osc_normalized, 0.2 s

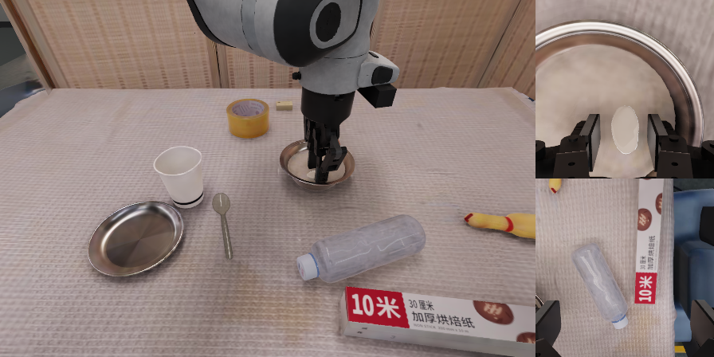R 334 -248 316, 2 2 -100, -100 0 -2, 85. L 542 -107 42, 0 0 -100, -95 -31 0, 32. Camera 147 -62 366, 74 8 -67, 10 -99 -1

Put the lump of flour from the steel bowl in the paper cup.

[0.000, 0.000, 0.000, 0.000, 0.000, 0.000, -1.00, 0.000, -0.002, 0.008, 0.000, 0.000, 0.000, 1.00]
